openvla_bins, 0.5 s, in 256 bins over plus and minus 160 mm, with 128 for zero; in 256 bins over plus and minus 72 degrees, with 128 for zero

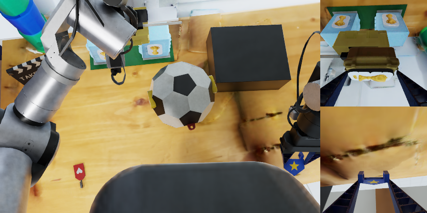R 395 162 840, 0 65 76, 100 1 0, 59. L -117 -229 745, -3 -26 96, -100 8 -2, 103. Camera 888, 0 -26 -97

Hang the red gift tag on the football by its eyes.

74 47 107 155 122 125 45 124 144 98 165 128 161 74
